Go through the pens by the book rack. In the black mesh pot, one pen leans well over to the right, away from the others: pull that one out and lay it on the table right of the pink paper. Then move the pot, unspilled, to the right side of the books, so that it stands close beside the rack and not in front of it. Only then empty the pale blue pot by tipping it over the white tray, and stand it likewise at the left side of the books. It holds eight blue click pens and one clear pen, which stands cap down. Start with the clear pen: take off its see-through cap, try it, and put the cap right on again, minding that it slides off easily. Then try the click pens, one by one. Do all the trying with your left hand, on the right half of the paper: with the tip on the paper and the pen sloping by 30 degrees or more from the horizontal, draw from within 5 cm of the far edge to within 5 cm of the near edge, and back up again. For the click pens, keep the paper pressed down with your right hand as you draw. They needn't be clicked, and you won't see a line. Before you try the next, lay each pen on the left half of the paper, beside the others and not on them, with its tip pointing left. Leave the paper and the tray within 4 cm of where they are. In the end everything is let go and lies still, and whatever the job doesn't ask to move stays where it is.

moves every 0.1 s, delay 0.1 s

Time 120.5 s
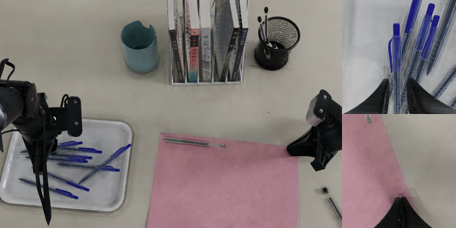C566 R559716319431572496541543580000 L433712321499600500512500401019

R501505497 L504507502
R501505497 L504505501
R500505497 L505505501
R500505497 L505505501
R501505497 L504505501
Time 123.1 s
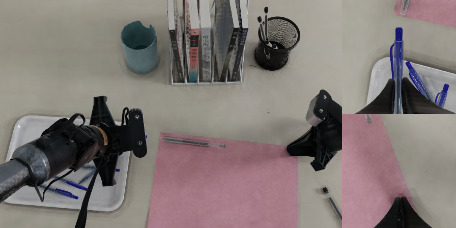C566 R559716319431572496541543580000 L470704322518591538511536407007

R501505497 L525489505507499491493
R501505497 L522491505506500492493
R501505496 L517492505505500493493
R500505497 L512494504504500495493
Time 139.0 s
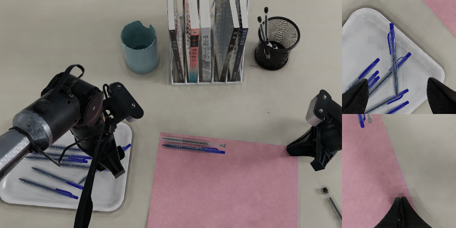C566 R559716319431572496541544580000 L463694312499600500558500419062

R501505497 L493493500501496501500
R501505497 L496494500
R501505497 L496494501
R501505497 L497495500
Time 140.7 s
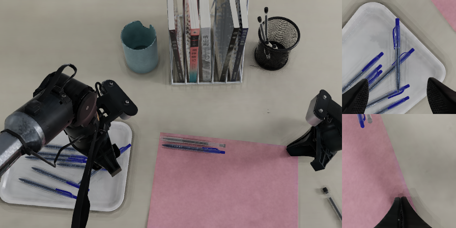C566 R559716319431572496541544580000 L462693312499600501562501421061

R501505496 L489524489500500499471
R501505497 L486533486500500499473
R501505497 L488532488501500499487
R501505497 L490534490501500499485
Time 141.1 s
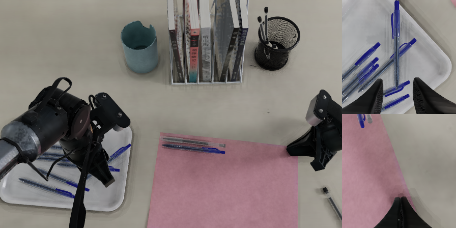C566 R559716319431572496541544580000 L458698309498600500562501422032

R501505497 L491538492501500499486
R501505497 L493533494500501499493
R501505497 L496531496
R501505497 L499529498
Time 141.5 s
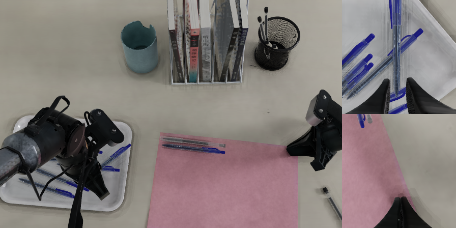C566 R559716319431572496541544580000 L454709305498600500563501422017

R501505497 L501524499
R501505497 L501518498
R501505497 L501511498
R501505497 L501508497
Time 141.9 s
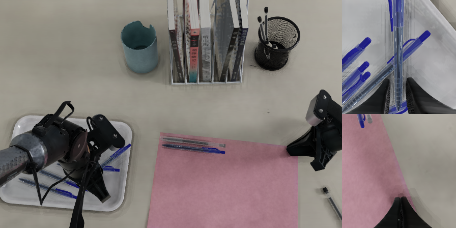C566 R559716319431572496541544580000 L454715306498600501562502422017

R501505497 L501507497
R501505497 L501507497
R501505497 L501506497
R501505497 L501506497
R501505497 L500505497500500500483
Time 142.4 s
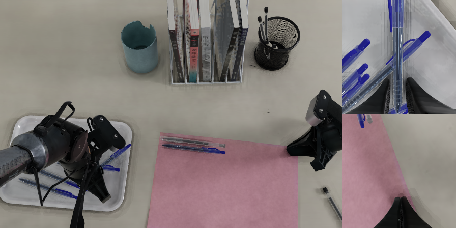C566 R559716319431572496541544580000 L454716306499600501562501422017

R501505497 L500503498500500500483
R501505497 L500502499500500500493
R501505497 L499502499500500500494
R501505497 L499502499500500500494
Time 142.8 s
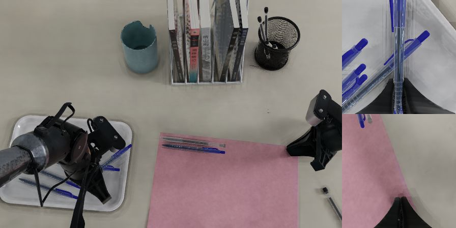C566 R559716319431572496541544580000 L454716305499600501562501422007

R501505497 L499496499
R501505496 L499489499
R501505497 L504481500502502500494
R501505497 L509472501505504499494
R501505497 L521472505510507497494
R501505497 L532476510515509495494
R501505497 L540480512518510493494
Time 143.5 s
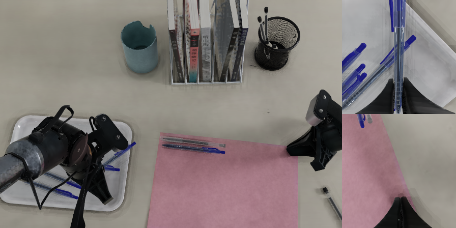C566 R559716319431572496541544580000 L458710305502600506559504419007

R501505497 L541482514519509491494
R501505497 L533486511515507492494
R501505497 L528487509512505493494
R501505497 L525488508510504493494
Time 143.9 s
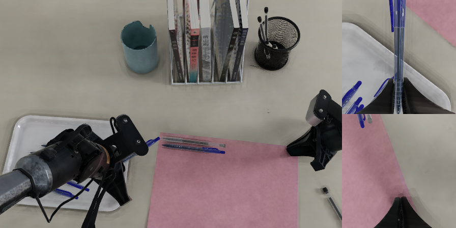C566 R559716319431572496541544580000 L468707308510597521552513416007

R501505497 L523488507510504493494
R501505497 L521489506509504494494
R501505497 L518489506507503495494
R501505497 L514490505506502496494
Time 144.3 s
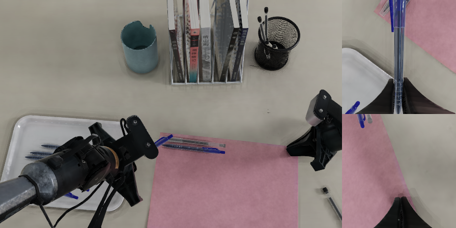C566 R559716319431572496541544580000 L476706310518594529549517415007

R501505497 L512491504505502496494
R501505497 L512491504505502496494
R501505497 L512492504504502496494
R501505497 L513492504504502496494
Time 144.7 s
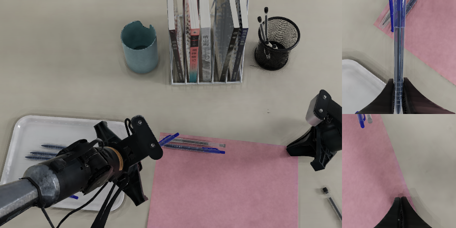C566 R559716319431572496541544580000 L479705311521592533548519415007

R501505497 L511493503504502497494
R501505496 L508494502503501498494
R501505497 L505495502
R501505497 L504495502
